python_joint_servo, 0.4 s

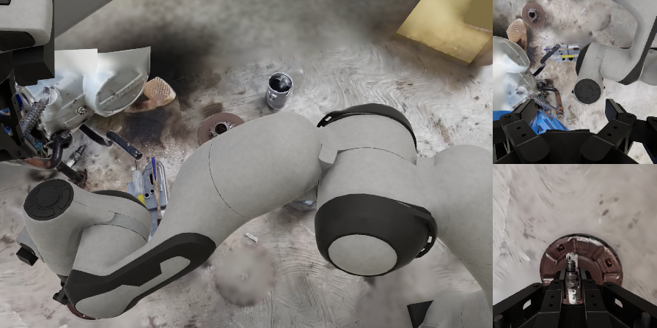R joints 48 53 28 -87 -13 138 -25, 194 383 37, -20 13 -97, 79 -56 -24, 15. L joints 0 -43 0 -125 0 82 45, 299 304 521, 0 -1 -100, -100 2 0, 85. Camera 0 104 1019, 37 -6 -93, -17 -99 0
right.servo_j([0.846, 0.923, 0.492, -1.525, -0.222, 2.413, -0.432])
right.gripper.move(0.015)
left.servo_j([-0.005, -0.756, -0.009, -2.182, -0.009, 1.427, 0.787])
left.gripper.move(0.085)

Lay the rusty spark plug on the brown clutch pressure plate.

right.servo_j([0.846, 0.925, 0.491, -1.511, -0.265, 2.395, -0.414])
right.gripper.move(0.000)
